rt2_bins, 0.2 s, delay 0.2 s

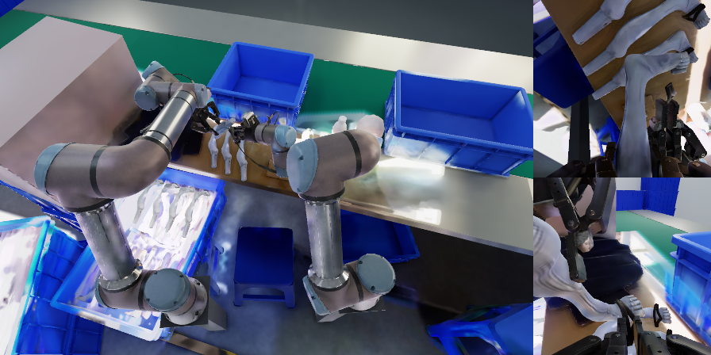R 632 116 169, 57 67 -48, 77 -64 2, 10. L 588 168 232, -28 -65 -71, 80 -57 20, 37. Camera -180 22 1066, 53 -3 -85, -7 -100 -1

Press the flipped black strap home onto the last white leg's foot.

0 130 133 127 127 128 128 229 128 128 128 128 128 128 197
